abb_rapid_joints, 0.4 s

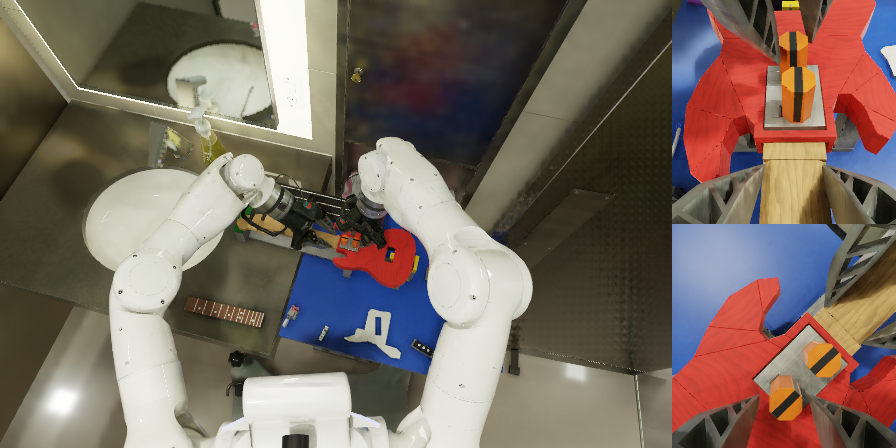R joints -138 79 112 -74 69 -13 66, 473 -114 123, -8 16 -98, 88 48 0, 26. L joints -7 -72 29 -51 -70 -5 -72, 492 -46 83, -21 -68 -70, -95 30 0, 35. Camera 40 -39 1083, 44 -2 -90, -2 -100 1
T_ROB_R: MoveAbsJ [-138.0,79.2,112.0,-73.8,69.4,-12.7,66.1], vmax, fine, tool0;
T_ROB_R: g_MoveTo 25.5;
T_ROB_L: MoveAbsJ [-7.3,-71.6,29.4,-50.6,-69.6,-5.0,-72.3], vmax, fine, tool0;
T_ROB_L: g_MoveTo 35.3;

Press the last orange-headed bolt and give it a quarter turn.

T_ROB_R: MoveAbsJ [-137.3,79.2,112.1,-73.7,69.3,-12.7,66.6], vmax, fine, tool0;
T_ROB_R: g_MoveTo 25.9;
T_ROB_L: MoveAbsJ [-7.3,-71.5,29.4,-50.5,-69.6,-5.0,-72.1], vmax, fine, tool0;
T_ROB_L: g_MoveTo 0.0;
